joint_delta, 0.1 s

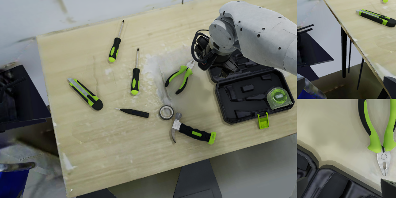R joints 27 -57 -62 -75 33 -11 53, 489 -282 118, 1 0 -100, 87 50 1, 74. L joints 122 -79 -152 -122 2 31 -82, 251 397 151, 74 -33 -58, -39 -92 2, 80. Camera 162 16 962, 30 -8 -95, -25 -97 0

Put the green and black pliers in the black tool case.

R447423540580506456520499
